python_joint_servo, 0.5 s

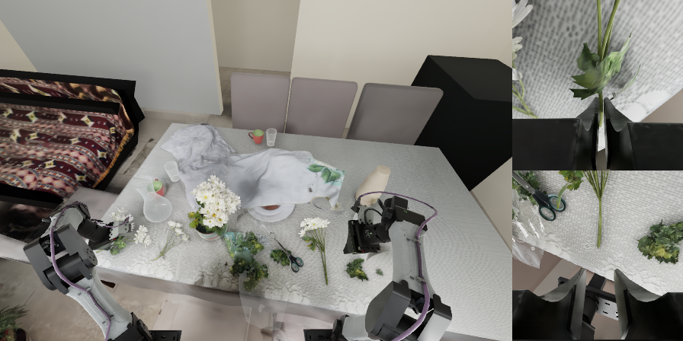R joints -27 86 76 -75 -26 -29, 244 -370 170, 28 35 -90, 10 -94 -33, 31. L joints 40 125 96 -65 13 110, 318 565 25, 8 -21 -97, -94 -35 0, 4. Camera -55 -34 893, 68 -1 -73, -1 -100 1
right.servo_j([-0.473, 1.497, 1.328, -1.304, -0.450, -0.507])
right.gripper.move(0.031)
left.servo_j([0.691, 2.184, 1.668, -1.131, 0.219, 1.914])
left.gripper.move(0.004)

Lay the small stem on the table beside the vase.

left.servo_j([0.693, 2.186, 1.673, -1.148, 0.233, 1.914])
left.gripper.move(0.000)
